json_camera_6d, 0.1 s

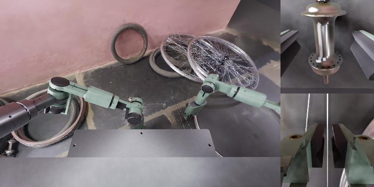R 319 159 893, 2 56 83, 94 -29 17, 9. L -15 267 838, 1 68 73, 54 -62 57, 59. Base. Camera 877, -1 -56 -83
{"right": {"position": [0.319, 0.159, 0.893], "rotation": [-0.338, -0.777, 0.531, 0.941, -0.289, 0.175], "gripper": 0.009}, "left": {"position": [-0.015, 0.267, 0.838], "rotation": [-0.843, -0.389, 0.370, 0.537, -0.620, 0.572], "gripper": 0.059}, "base": [0.000, 0.000, 0.000]}

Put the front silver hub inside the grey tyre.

{"right": {"position": [0.319, 0.168, 0.903], "rotation": [-0.336, -0.777, 0.533, 0.942, -0.287, 0.175], "gripper": 0.011}, "left": {"position": [-0.015, 0.267, 0.838], "rotation": [-0.843, -0.389, 0.370, 0.537, -0.620, 0.572], "gripper": 0.017}, "base": [0.000, 0.000, 0.000]}
